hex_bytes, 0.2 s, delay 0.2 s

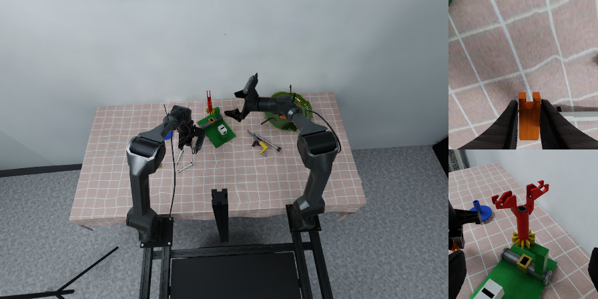R 21 800 632, -84 42 36, 40 1 92, 100. L -184 965 543, -3 100 1, -27 0 -96, 16. Camera 1011, -2 89 46, 100 2 0

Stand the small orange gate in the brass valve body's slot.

8008008008008008000007FF80C835800800800FFF
